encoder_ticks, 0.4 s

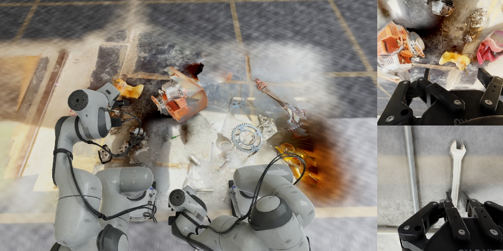R joints 4 -35 112 -152 70 145 55, -79 63 17, -1 -1 -100, 0 100 -1, 24. L joints 3 -64 9 -160 4 126 6, 351 362 411, 51 -1 -86, -3 100 -3, 88. Camera -193 16 1232, 46 0 -89, -2 -100 -1
2091,1651,3325,313,2848,3698,2673,24,2078,1315,2148,224,2089,3485,2117,88

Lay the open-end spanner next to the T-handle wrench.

2135,1665,3269,303,2813,3689,2694,52,2019,1332,2141,212,2090,3464,2182,42
